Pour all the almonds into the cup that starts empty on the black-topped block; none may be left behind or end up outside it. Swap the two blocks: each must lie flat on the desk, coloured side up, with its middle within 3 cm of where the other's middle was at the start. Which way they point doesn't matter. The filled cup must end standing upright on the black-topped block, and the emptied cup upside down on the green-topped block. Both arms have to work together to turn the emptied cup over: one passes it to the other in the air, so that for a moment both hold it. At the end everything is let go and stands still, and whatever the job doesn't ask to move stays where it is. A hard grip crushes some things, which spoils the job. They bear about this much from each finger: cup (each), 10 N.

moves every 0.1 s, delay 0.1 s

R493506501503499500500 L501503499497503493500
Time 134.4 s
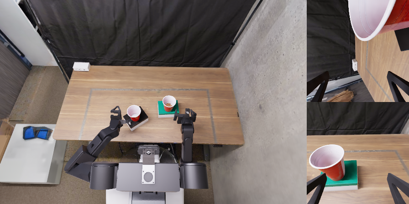C561 R551773385499533594600503500099e562802276 L439779386501539592499592461099e378772294

R486515501505497500500 L504506499494506486500
R481526499503497500500 L498508499493506484500
R479533498501497500500 L493511500492505485500
R478531500503496500500 L492512501492504486500
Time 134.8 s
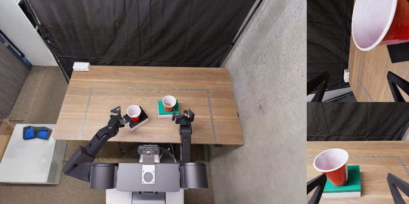C561 R548774386498522598600503502099e560802273 L443780384520544588513588453099e376770291

R478530501504496500500 L494511501492504485500
R478534500503496500500 L495512501492505485500
R477534499503496500500 L494513501492505485500
R477534499503496500500 L493513501491505485500
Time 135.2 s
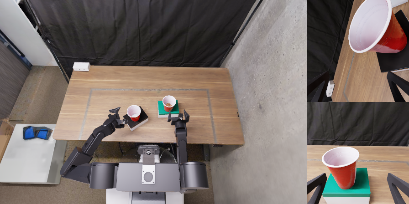C561 R540780387493509599600502506099e557803268 L444783384540546579527577442099e374769288

R477533499503496500500 L493513501491505485500
R476534500503496499500 L493513502491504486500
R477533500503496499500e501500498 L493514501491504486500
R484527499e504499499 L493511502495502492500
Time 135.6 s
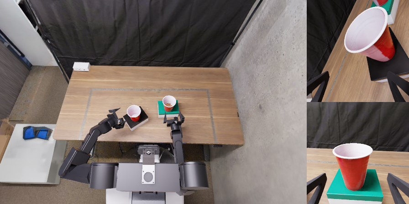C561 R532787388489498599599501511099e555803267 L446786383559543569536562430099e373767288

R492520497497498499500 L492510503495502492500
R500511497 L497509501493505486500
R500510497 L495511503491505485500
R500510497 L494511505491504485500
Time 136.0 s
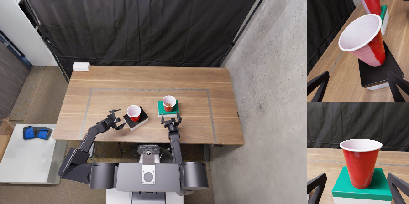C561 R529790389488497599599501512099e555803267 L446789381571537559540548422099e373767288

R500510497 L496508506492505484500
R500508498e509499500 L499510504492506484500
R500505499e509499501 L500512505492506484500
R500502500 L502511505492506484500
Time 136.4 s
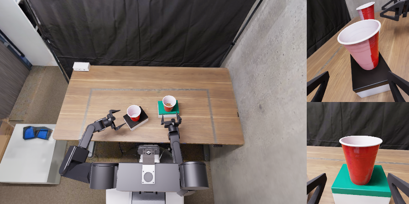C561 R529793388488499599599500512099e556803266 L446791381584525548540529413099e373767290

L500508506494502491500
L500508506494502491500
L503505502494505486500
L502507505495503490500
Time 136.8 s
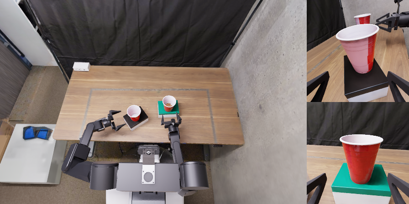C561 R529793388487499599599500513099e557803267 L446793380591513540538515409099e375768294

L501509505494503491500
L502506503494506487500
L502506506495503490500
L501508506497500498500
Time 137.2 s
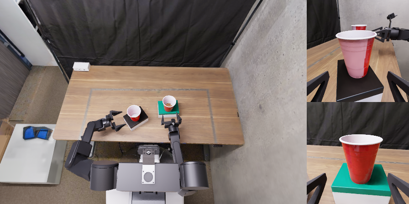C561 R529793388487499599599500513099e557803267 L447795380595500533533502405099e378770299

L500504503
L501501502
L502501502
L502501502
L501500502
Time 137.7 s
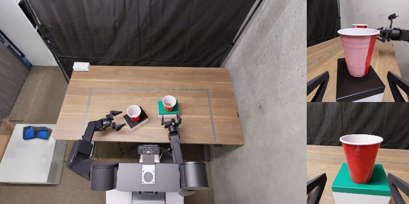C561 R529793388487499599599500513099e557803267 L447796381594500533533500406099e379770300

L501499502
hold
hold
hold
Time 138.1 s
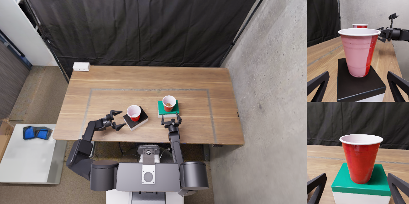C561 R529793388487499599599500513099e557803267 L447796381594500533533500406099e379770301

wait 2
R499500508 L509501503
R499500517 L517501505
R499498524 L523499507
R499495526 L523497506
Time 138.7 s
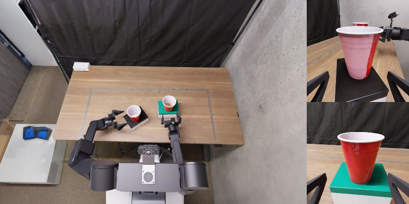C561 R529794391487500599599500513099e558803269 L451797383594501533533500406099e381772302

R498498524 L522496507
R498499524 L522497506
R498499522 L521496506
R498497520 L518496505
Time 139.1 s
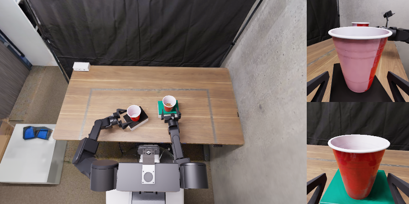C561 R529794400487500599599499513099e558803278 L459798385594501533533499406099e386775305

R497497516 L514496503
R497497510 L509496501
R497496508e501498510 L508496501
R497496509e501498511 L507496502
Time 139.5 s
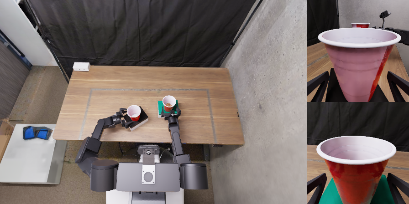C561 R530795404487501599599499513099e558802283 L463798387594501533533499406099e389777306

R496495511 L509496502
R499495511 L509496502
R499497510 L509497502
R499497508 L508496502
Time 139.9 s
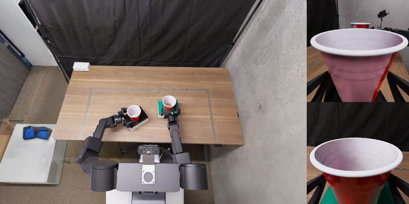C561 R529795407488500599599500512099e558802286 L466798387594501533533499406099e390778307

R499496506 L505497501
R499495504 L502498500
R499496503 L500498500
R499496502 L500498500
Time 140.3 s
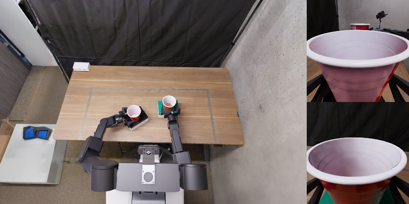C561 R529795408487501599599500513099e558801287 L468797388595500533533500405099e391778308

R498495502 L500498500
R499496502 L500498500
R499497501
hold
hold
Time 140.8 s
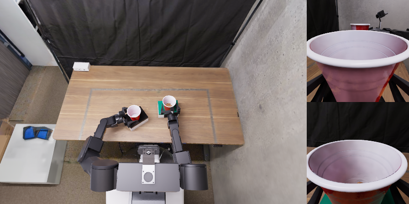C561 R529794409487500599599500513099e558801288 L468797388595500533533500405099e391778308

hold
R500499500500500500495 L500499500500500500495
R500499500500500500495 L500500500500500500495
R500499500500500500495 L500500500500500500495
R500499500500500500495 L500501500500500500495
R500499500500500500495 L500500500500500500495
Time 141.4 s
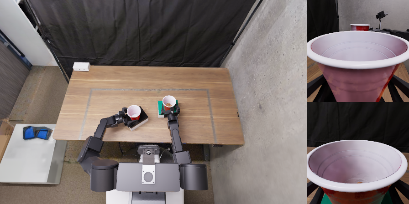C561 R529794409487500599599500513093e558801288 L468797388594500533533499406092e391778308

R500500500500500500495 L500501500500500501495
R500500500500500500495 L500500499500500500495
R500500500500500500495 L500500500500500500495
R500500500500500500495 L500501500500500500495
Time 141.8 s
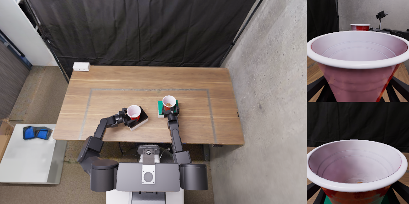C561 R529794409487500599599500513085e558801288 L468797388594500533533499406085e391778308

R500500500500500500495 L500500500500500500495
L500500500500500500495
L500500499500500500495
hold
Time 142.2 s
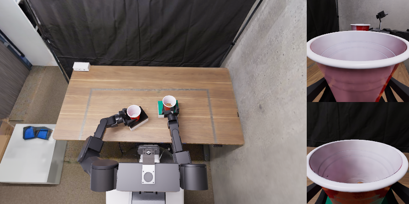C561 R529794409487500599599500513081e558801288 L468797388594500533533499406078e391778308

hold
hold
R500489499
R500479498
R493467496504498496500
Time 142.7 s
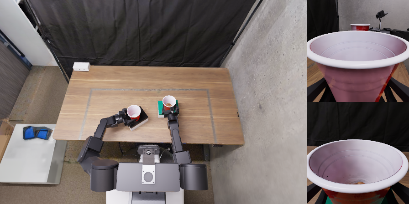C561 R529793409487502599599500513081e558801288 L468797388594500533533499406078e391778308

R486459495506496492500
R478465496508494487500
R476472497510493484500
R476483497508492482500
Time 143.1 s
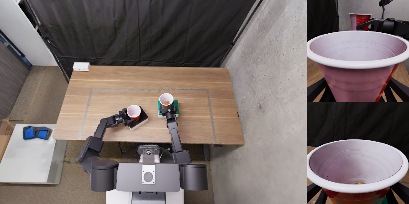C561 R522782408482498598598488518081e559801290 L468797388594500533533499406078e391778308

R474487496507492483500
R475485497508492483500
R474485497508492483500
R475486497508493483500
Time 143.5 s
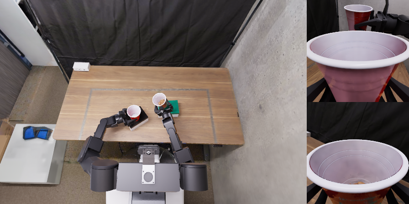C561 R512778407470495595589463526081e563799295 L468797388594500533533499406078e391778308

R475486497508493483500
R474487496507492483500
R475486497508492483500
R486488498506495489500
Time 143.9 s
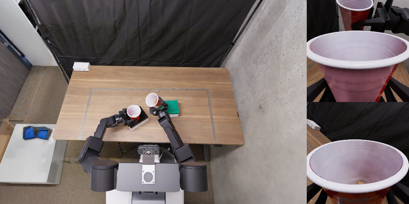C561 R501775406459496591575441531081e566796302 L468797388594500533533499406078e391778308

R488490498505496491500
R487492497505496489500
R485491497505495489500
R492490499505497494500
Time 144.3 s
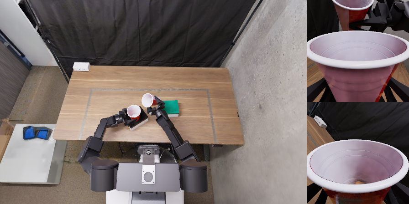C561 R495772405453498588564430532081e568794307 L468797388594500533533499406078e391778308

R495493499504498495500
R494496498503498494500
R493494498503498493500
R494492499504498494500
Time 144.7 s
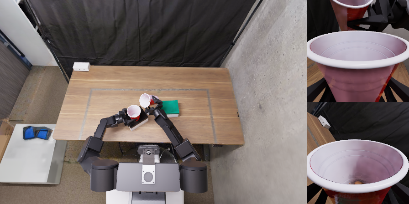C561 R491771405450499586557425532081e568792310 L468797388594500533533499406078e391778308

R494493499504498495500
R494495499504498494500
R495496499503498495500
R499496499502499497500
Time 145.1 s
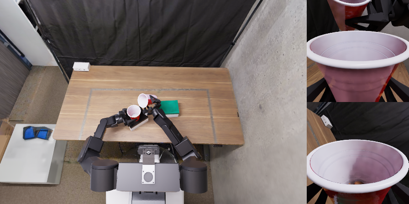C561 R488770404447500585551420531081e568791312 L468797388594500533533499406078e391778308

R502497500
R502498500
R501497499
R501497499
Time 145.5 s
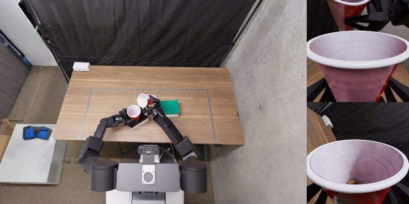C561 R488769405447500585550419531081e568790313 L468797388594500533533499406078e391778308

R501497500
R501498500
hold
hold
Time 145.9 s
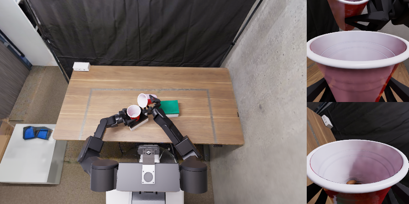C561 R488769404447499585550419531081e569790314 L468797388594500533533499406078e391778308

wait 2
R495500497504500493500
R491499494508501487500
R486496491510499486500
R484494490510499485500
R487495491510499484500
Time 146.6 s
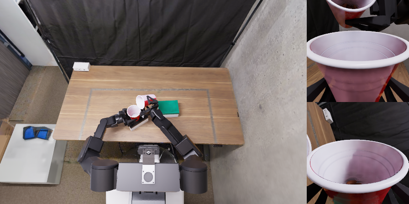C561 R485768402448500585534408520081e570788316 L468797388594500533533499406078e391778308

R488493492511499485500
R491493494510499486500
R491494494509499486500
R492494495509499487500
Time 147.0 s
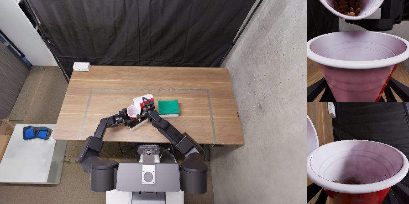C561 R480767400448500585512401507081e571784321 L468797388594500533533499406078e391778308

R492495495508499489500
R493496496507500490500
R494496496506500490500
R494495496506499490500
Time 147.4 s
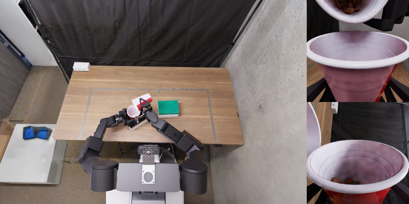C561 R478765398447500585494400496081e572781325 L468797388594500533533499406078e391778308

R495494496507499490500
R495496496507500490500
R494497496507500491500
R493497495506499491500
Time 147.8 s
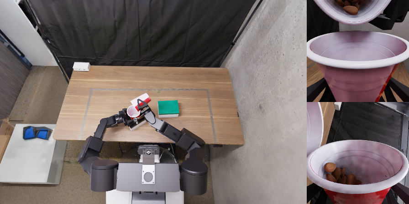C561 R476764397447499585480403487081e572777329 L468797388594500533533499406078e391778308

R493496496506499490500
R493494496508500489500
R492495495508500489500
R490497493508499488500
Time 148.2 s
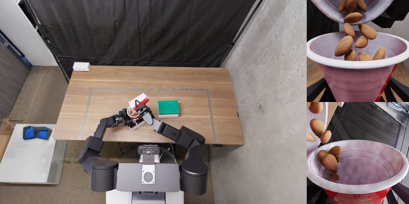C561 R473762395448499585464409477081e572773334 L468797388594500533533499406078e391778308

R489497493508499487500
R488496493508499487500
R488494493508499489500
R489496493507498491500
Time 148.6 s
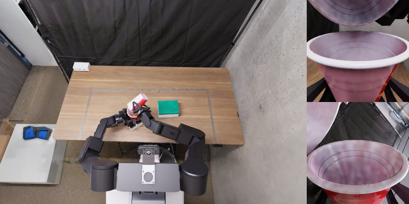C561 R471762394448500586447421468081e571768339 L468797388594500533533499406078e391778308

R488496492506498492500
R488497493505499491500
R486495492506499491500
R487495493505498494500
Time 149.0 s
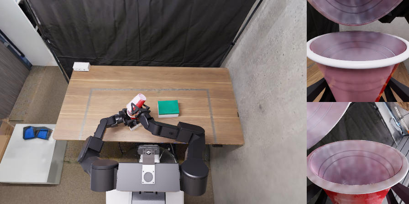C561 R470761392448500586436433462081e569764343 L468797388594500533533499406078e391778308

R489497494502498498500
R494499497
R494499497
R494499497
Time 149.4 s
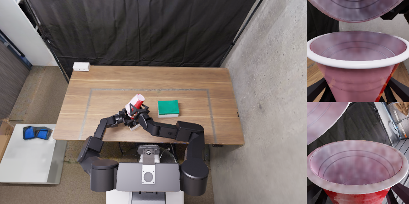C561 R468761391448500585434437459081e568762345 L468797388594500533533499406078e391778308

R494499498
R495499498
R496500499
hold
hold
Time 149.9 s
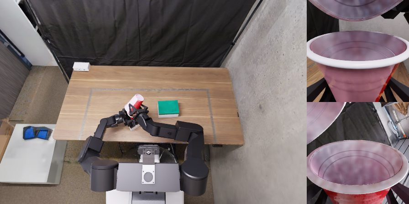C561 R467760391447499585435437459081e567762345 L468797388594500533533499406078e391778308

hold
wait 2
R508497504 L500500501500500500517
R516492509 L500500500500500500517
R525492511500501500500 L485498496500500502512
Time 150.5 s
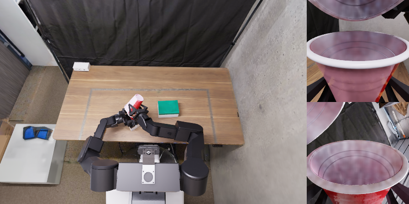C561 R466760391446500584435436458081e567761345 L468797388594500533533499406087e390778308

R533493512501503500500 L472495490499500504500
R525499507 L470495492499500505500
R523503502 L470486494499499506500
R525506500498501501500 L474478493499499506500
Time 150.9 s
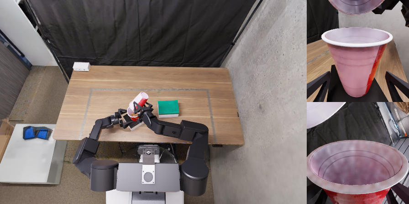C561 R475758394448498585434438458081e575759344 L459797385594506533533498406093e385774304

R529509501498502500500 L478477491501500506500
R527513499 L486472496499500507500
R524515496 L501465500498500508500
R527517496498502500500 L509458500500501508500
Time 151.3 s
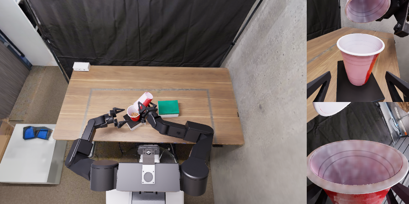C561 R483759394448497585434437458081e582758341 L452789383593516534535496406093e377768301

R522513498498502500500 L507466500502502505500
R519513496 L506466501502501506500
R521512496499501500500 L506466502498500508500
R528517497498502499500 L508455500500502508500
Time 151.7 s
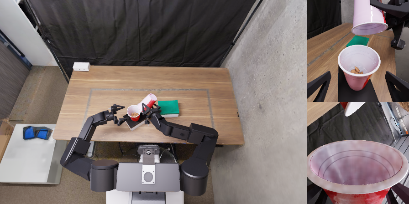C561 R489763393448498586435436459081e588759337 L454778383591525534537495407093e374762302

R523514498 L506464502503501505500
R521511499 L507468500502501505500
R521510498500501500500 L508467501498500507500
R529515499499503499500 L508454502500501508500
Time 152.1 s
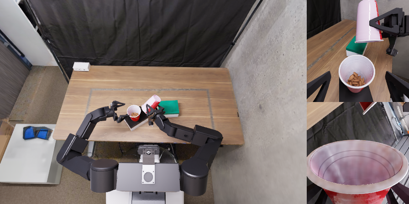C561 R496766393449498586435436459081e594759333 L456767383588534533537494407093e371756306

R524515500498503499500 L506463501503501505500
R513509500 L509469500501501506500
R505504500 L511469501498500508500
R504503500 L515454503501501508500
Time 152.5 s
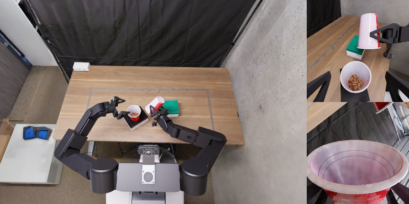C561 R501769392450499587434436461081e598758330 L458755384584543533539494408093e370750311

R504503500 L513465501502501504500
R505503500 L517470501501501504500
R505503500 L520471502498500507500
R504503500 L526457503501502507500
